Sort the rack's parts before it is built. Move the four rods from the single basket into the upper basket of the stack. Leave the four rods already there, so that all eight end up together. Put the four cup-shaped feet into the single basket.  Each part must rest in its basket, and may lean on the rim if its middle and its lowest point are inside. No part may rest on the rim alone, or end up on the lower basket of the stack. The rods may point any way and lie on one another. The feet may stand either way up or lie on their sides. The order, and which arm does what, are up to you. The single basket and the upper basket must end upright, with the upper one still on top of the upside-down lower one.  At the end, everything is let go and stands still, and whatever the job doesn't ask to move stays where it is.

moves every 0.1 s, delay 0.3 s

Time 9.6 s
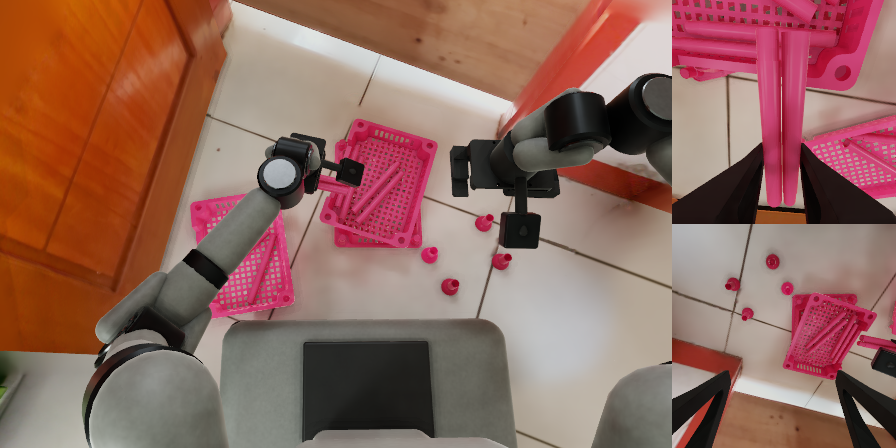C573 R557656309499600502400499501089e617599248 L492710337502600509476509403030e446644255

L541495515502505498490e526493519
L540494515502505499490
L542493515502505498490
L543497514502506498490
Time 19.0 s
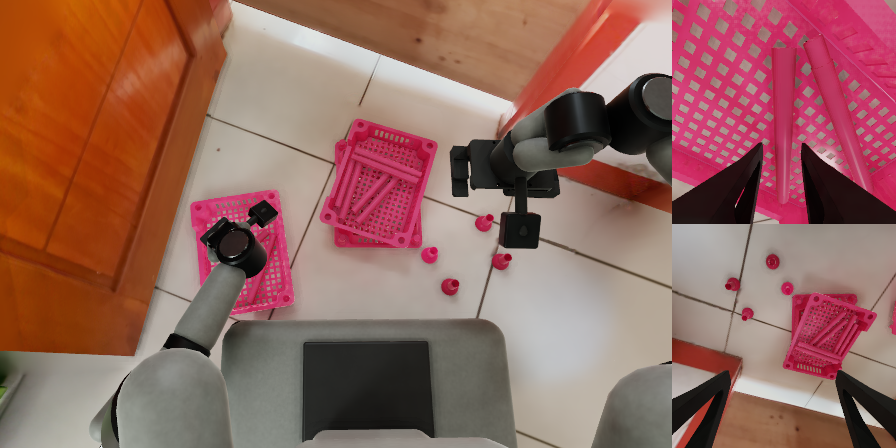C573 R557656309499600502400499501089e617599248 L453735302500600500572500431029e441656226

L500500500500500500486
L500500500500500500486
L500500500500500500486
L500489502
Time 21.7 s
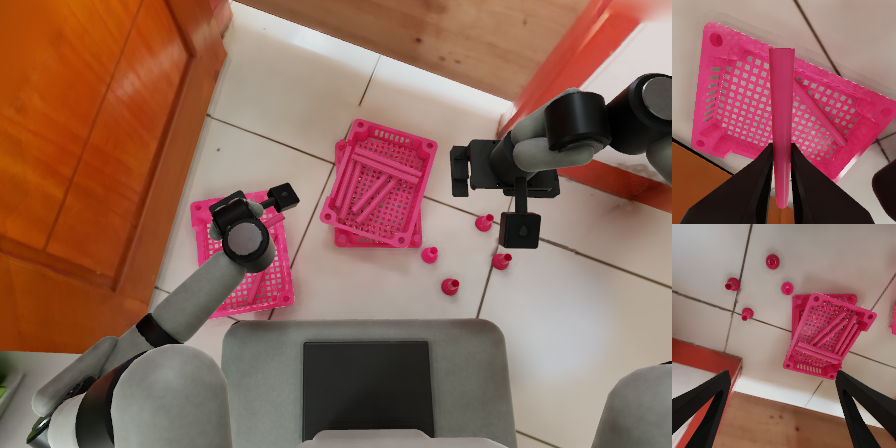C573 R557656309499600502400499501089e617599248 L462711307497600503551504414015e429644234

L535496522501513498490
L535495522501514498490
L534495521501513499490e513492527
L536495520500513499490e514490529
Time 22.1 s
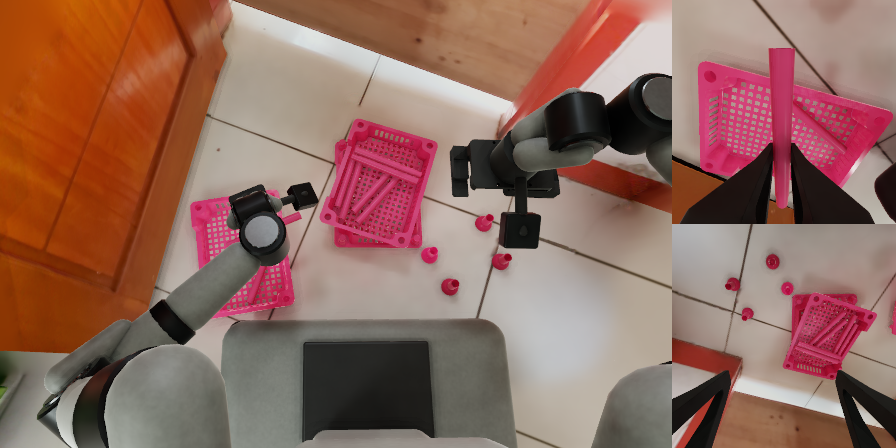C573 R557656309499600502400499501089e617599248 L472711312498600502537502407015e432643241

L535493525502514499490
L535492526502513499490
L536494522501513499490
L538496519500514499490
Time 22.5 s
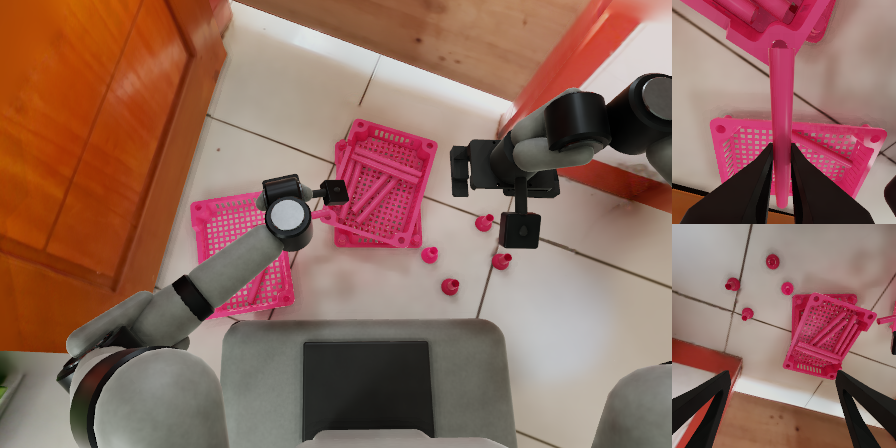C573 R557656309499600502400499501089e617599248 L484711318499600501519501402015e438641249

L537495520500514499490
L537494520500514499490e522490524
L537494520500514498490e523489523
L538493522501513498490
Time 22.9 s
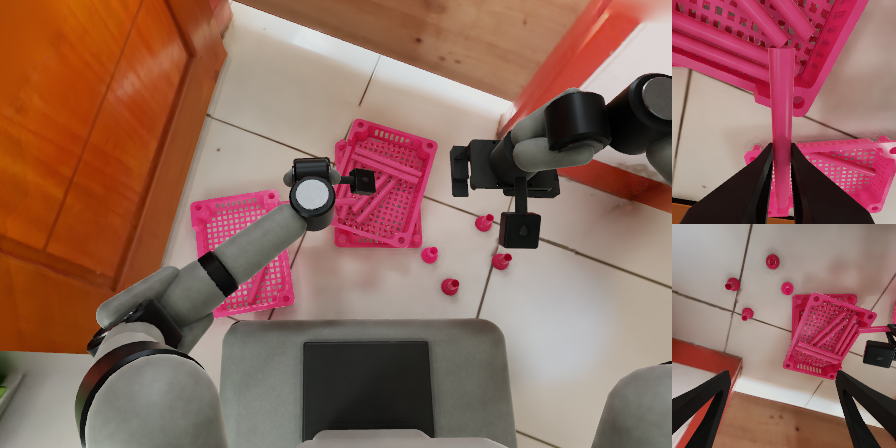C573 R557656309499600502400499501089e617599248 L494710325499600501504501400015e445640256

L538493522502513498490
L539494521502514498490
L538496522502514498490
L537498523502513499490
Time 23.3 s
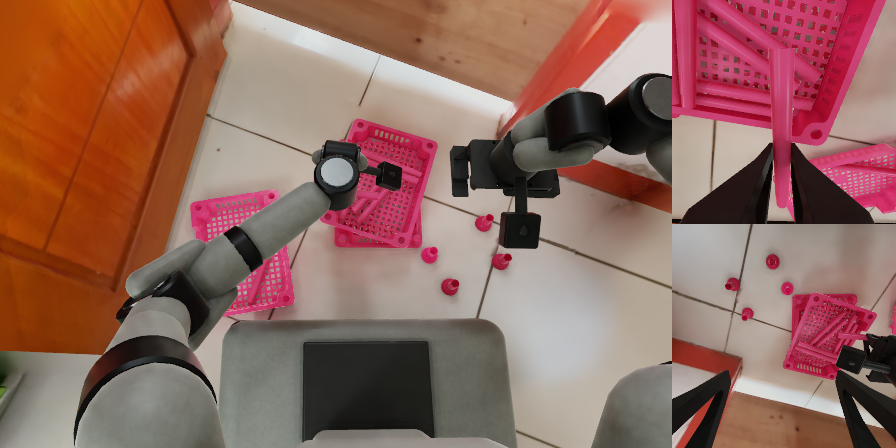C573 R557656309499600502400499501089e617599248 L506710331499600498485498401015e453637264

L527497515502507498490e523490513
L523503511502505498490
L519510511501506498490
L517513510501506499490
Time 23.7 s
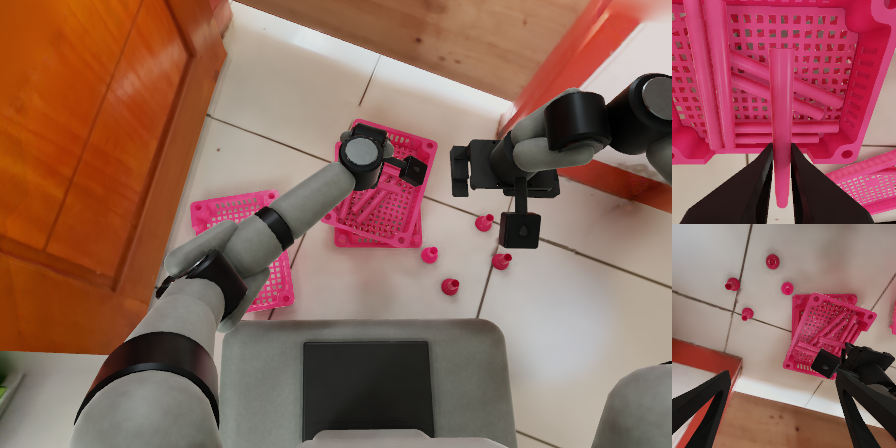C573 R557656309499600502400499501089e617599248 L518711337499600498468498405015e464635270

L517505505501503498490
L513504503501502498490
L508508503
L506510502
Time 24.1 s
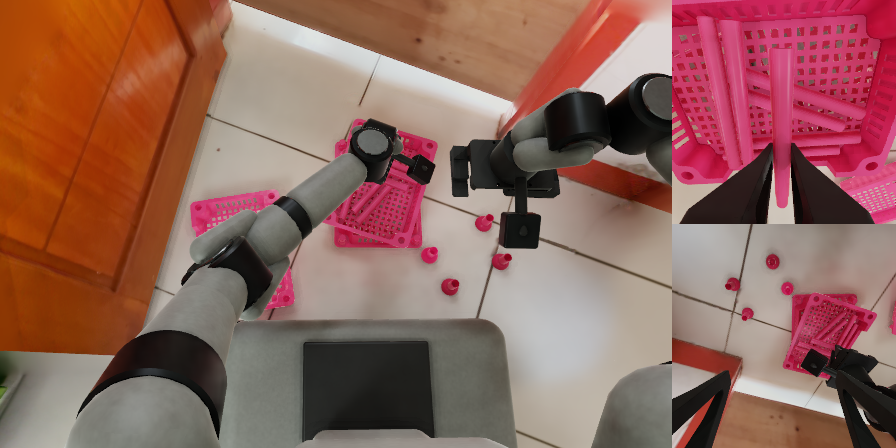C573 R557656309499600502400499501089e617599248 L522715341498600498462497407015e472633273

L507508501
L508505502502501497490
L508503503502500497490
L507504502
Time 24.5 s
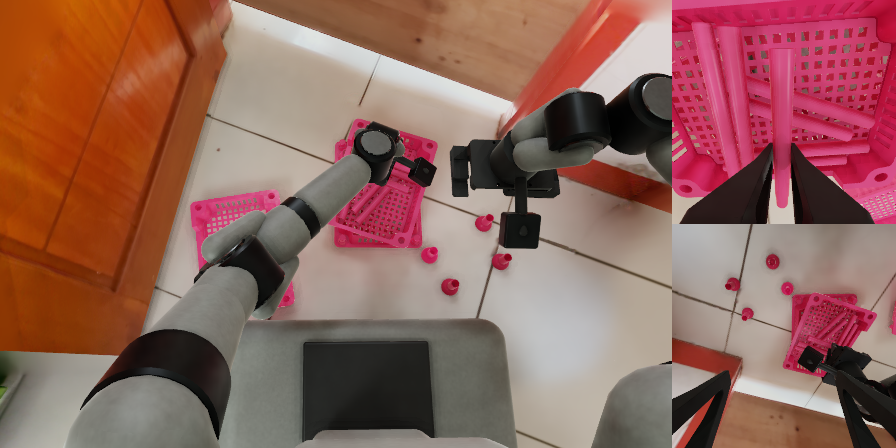C573 R557656309499600502400499501089e617599248 L523719341498600498461497408015e475633273

L506504502
L508503501
L508502502
L507501502
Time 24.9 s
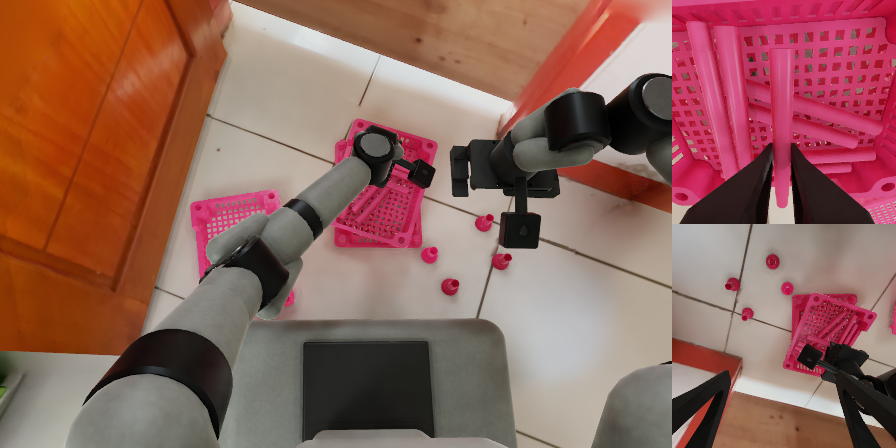C573 R557656309499600502400499501089e617599248 L523721341499600499462498408015e476633273

L507499502
L507498502
L507498502
L507499502
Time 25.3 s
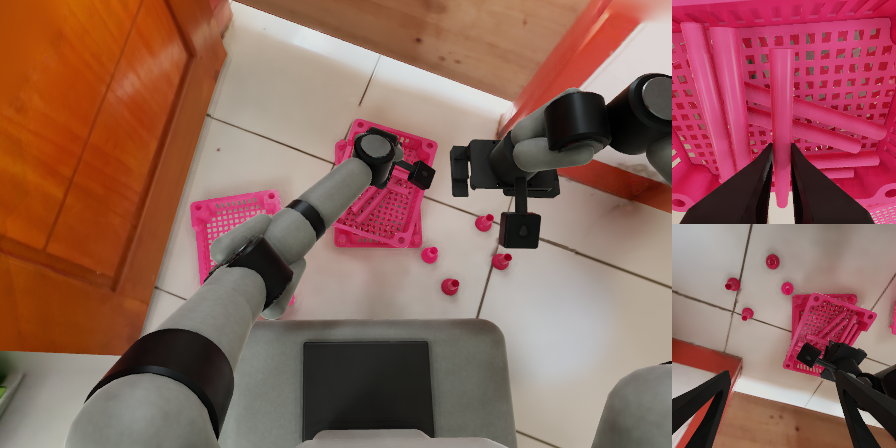C573 R557656309499600502400499501089e617599248 L523722341499600499462498408015e477633273

L505499501
L503499500
hold
hold
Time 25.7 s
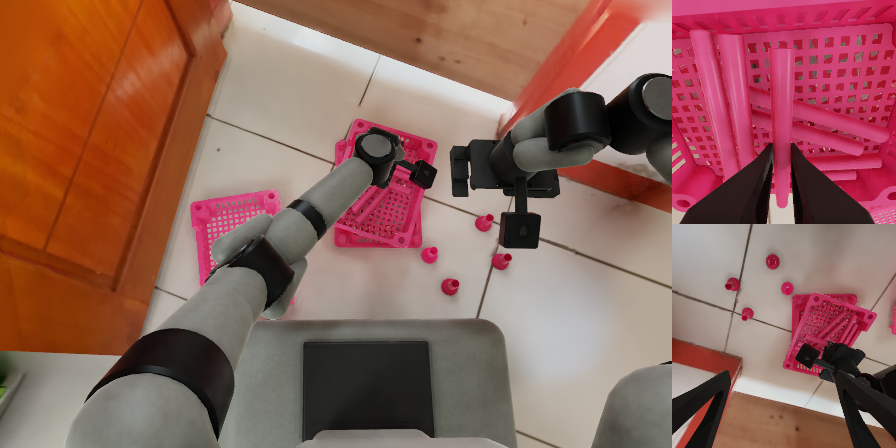C573 R557656309499600502400499501089e617599248 L524722342500600499462499408015e477633273

hold
L500500500500500500514
L500500500500501500514
L499500500500500500513
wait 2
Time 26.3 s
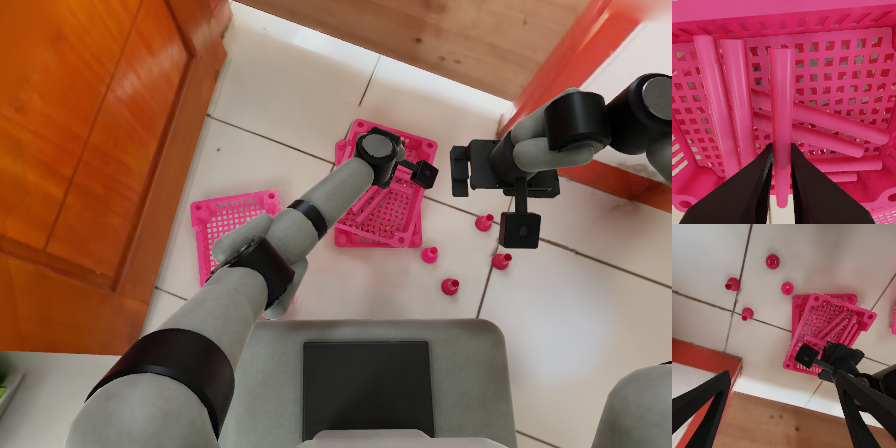C573 R557656309499600502400499501089e617599248 L525721341500600500461500408025e478633273

hold
hold
L497488498
L494475496500501500500
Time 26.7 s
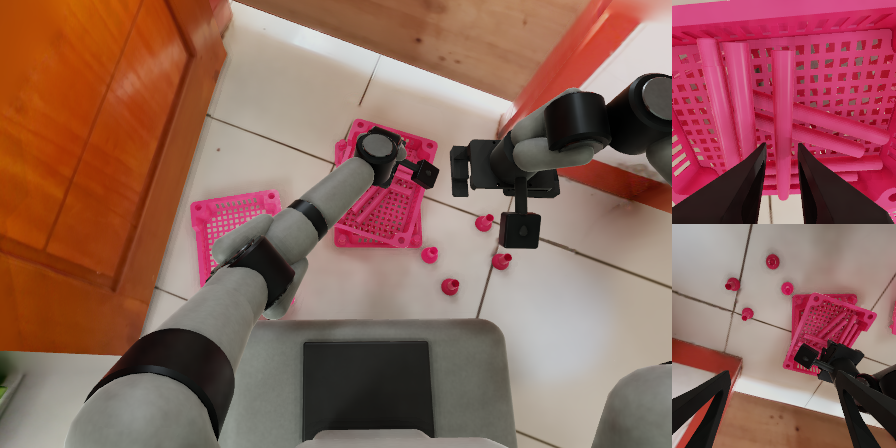C573 R557656309499600502400499501089e617599248 L525721342501600500461500408027e476633273

L482472489498507500500
L469473487498511501500
L461485482497515501500
L461494480497518500500
L462499479497519499500
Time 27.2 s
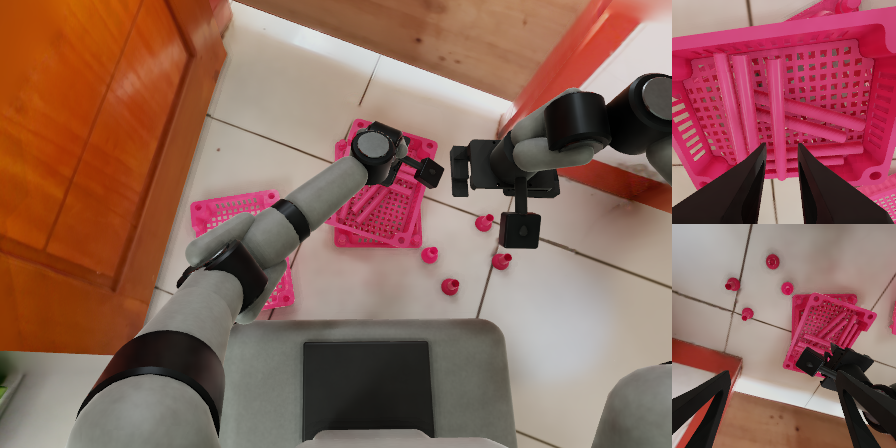C573 R557656309499600502400499501089e617599248 L523710338504600500453502412027e465633271

L462502480497519499500
L466502482497519499500
L468502482497519499500
L469501481497519498500
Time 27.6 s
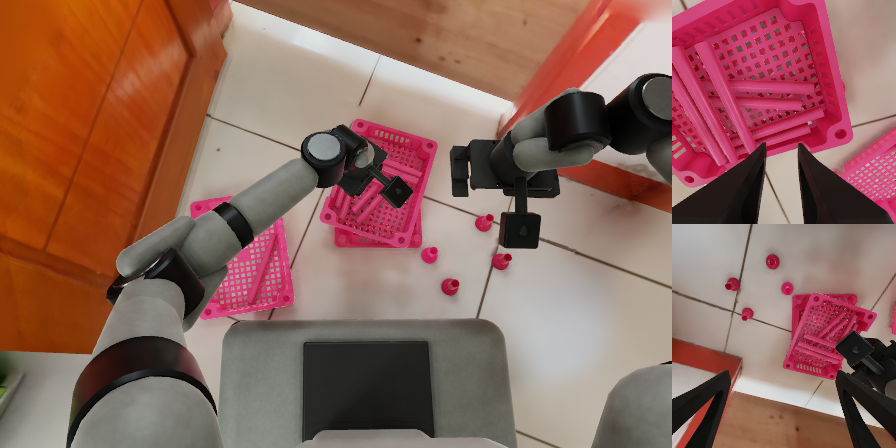C573 R557656309499600502400499501089e617599248 L510709330506600495431500428027e449629268

L468501481497519498500
L467502482497519499500
L469501482497520499500
L468502482497519500500e488496494
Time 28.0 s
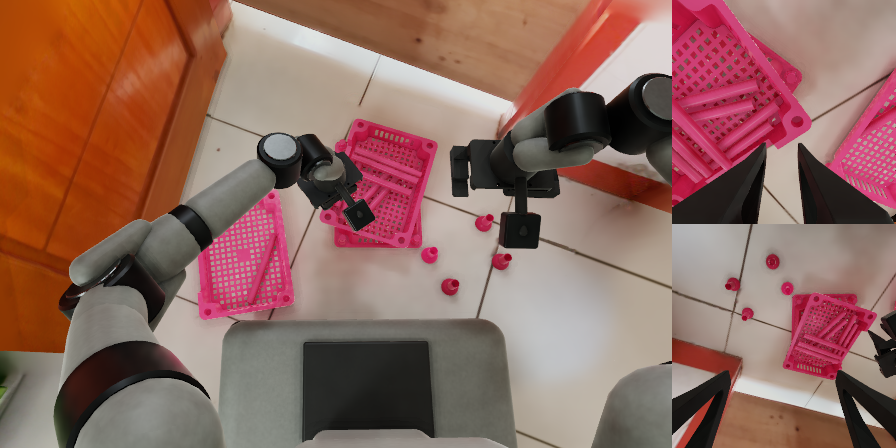C573 R557656309499600502400499501089e617599248 L501709323507599490415501447027e441625265

L467502482497519501500e490498494
L466502483496519501500
L468503480496520501500
L468503482496519501500
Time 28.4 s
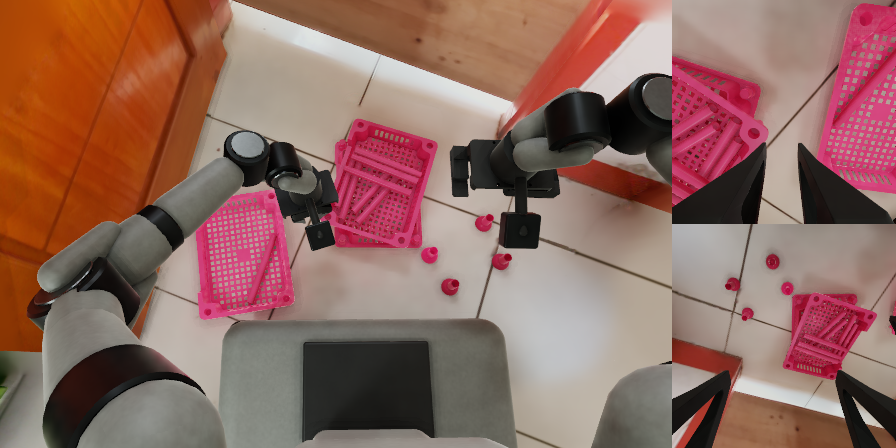C573 R557656309499600502400499501089e617599248 L489709315505599484403501476027e436622264

L468502482496519501500
L469504483497518501500
L472504486498516501500e496505494
L479503490498511501500
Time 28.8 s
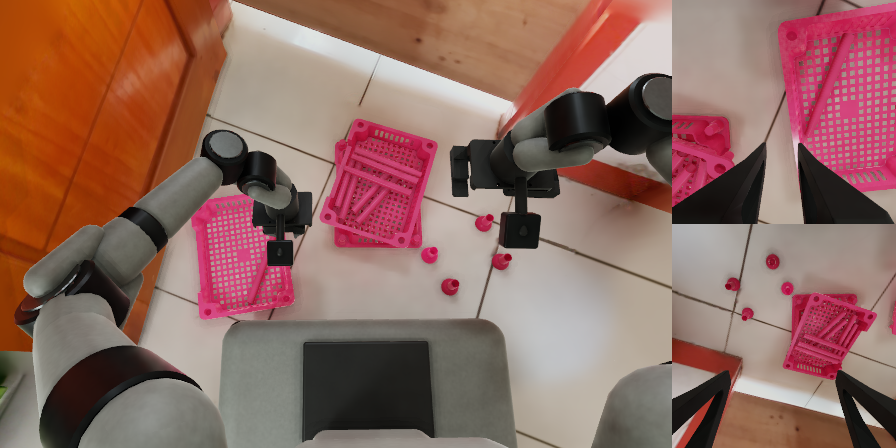C573 R557656309499600502400499501089e617599248 L479711306500597477400501502027e434621263

L487509489497508500500
L491512492498506500500
L492513494499505501500
L498510494499505500500
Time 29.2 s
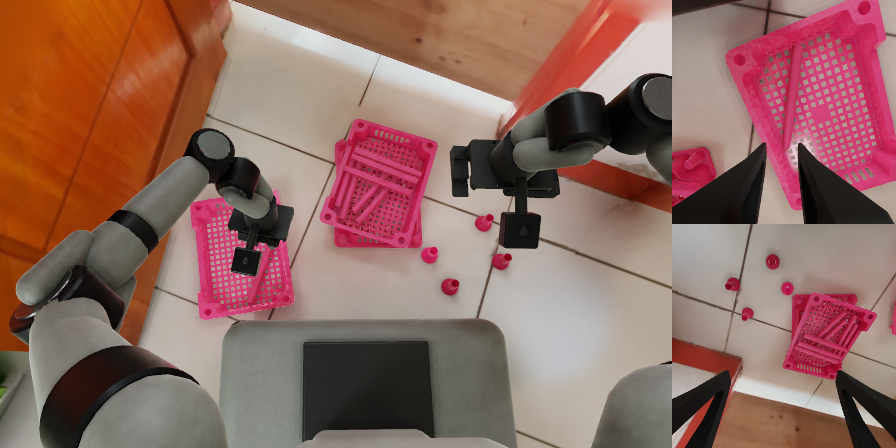C573 R557656309499600502400499501089e617599248 L469712302494597475402500521027e433622261

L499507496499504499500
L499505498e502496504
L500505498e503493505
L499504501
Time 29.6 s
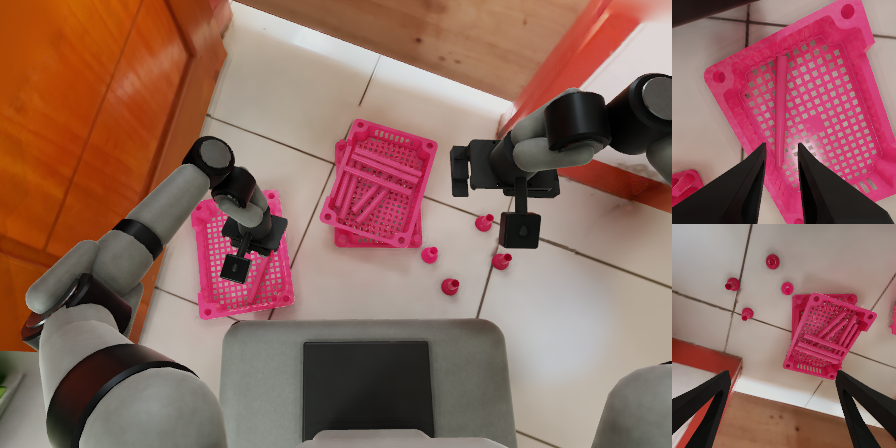C573 R557656309499600502400499501089e617599248 L465716300492596474404499528027e434625260

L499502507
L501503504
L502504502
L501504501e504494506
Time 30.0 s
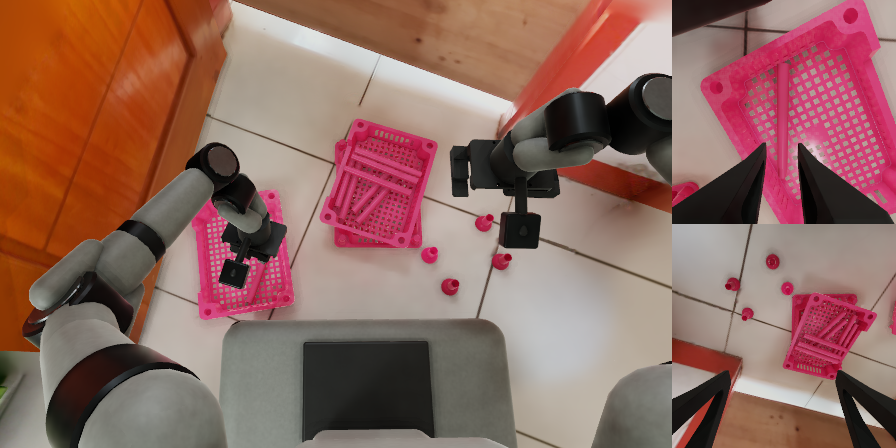C573 R557656309499600502400499501089e617599248 L465719299492596473404500529027e434625261

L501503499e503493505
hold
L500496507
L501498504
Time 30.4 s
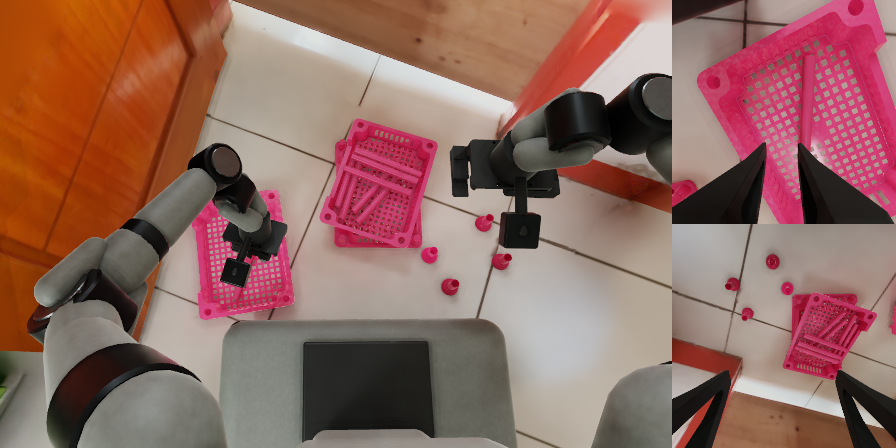C573 R557656309499600502400499501089e617599248 L465721298492596473404501529027e435625261

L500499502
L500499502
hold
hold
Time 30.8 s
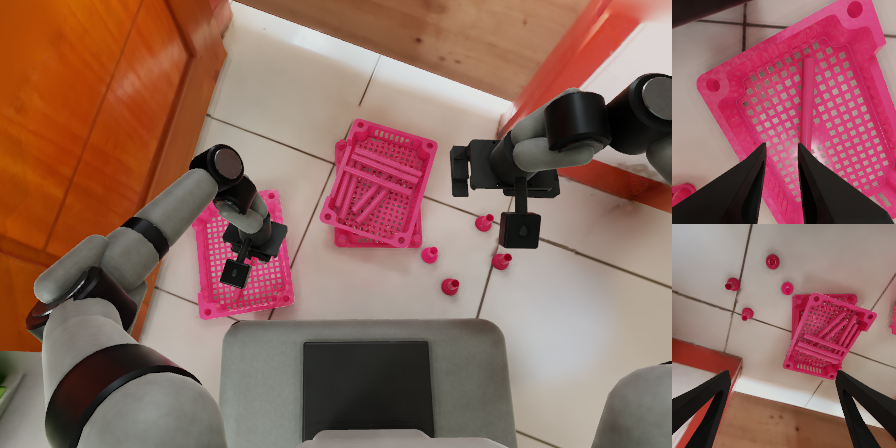C573 R557656309499600502400499501089e617599248 L465720298492596473404500529027e436625262

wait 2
L488504505500500500505
L477508510500501500505
L480521505
L493535493e518517503
L506538488496500498500e522512507
L506530495
L504514503501500499492
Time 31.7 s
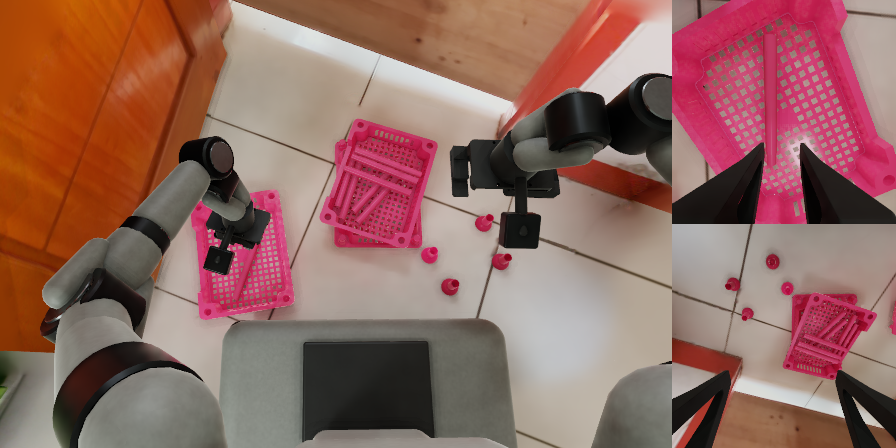C573 R557656309499600502400499501089e617599248 L457724305490597476404498529030e438628262

L505505500500500499492
L502501498499500499472e503493506
L501501498499500499477e503492506
L501499499500500500486
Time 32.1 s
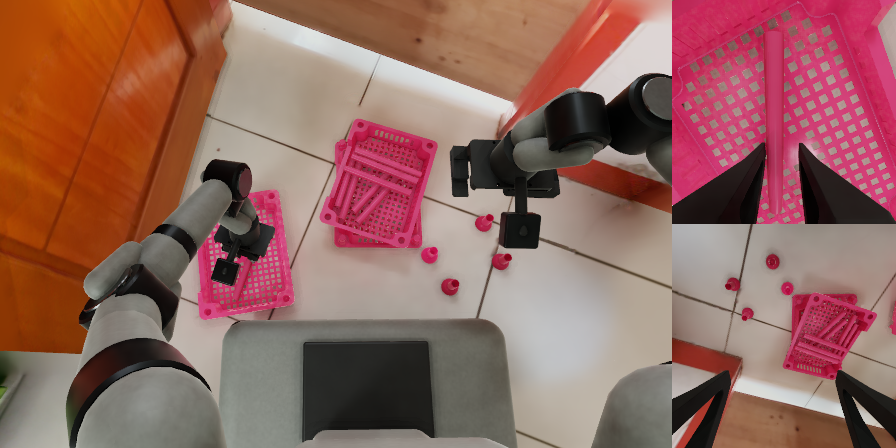C573 R557656309499600502400499501089e617599248 L458735302491596474405499530023e444631264

L502499500500499499486
L499501497499500500486
L496491497
L498479501
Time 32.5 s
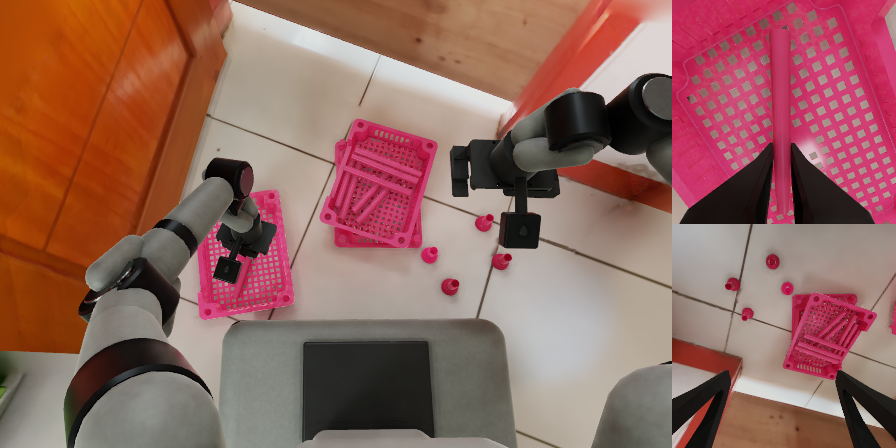C573 R557656309499600502400499501089e617599248 L460734303493597475405500530015e445630265

L498466503500499501490
L494457506501497502490
L500458507501491501490
L506462510500486500490e489464506
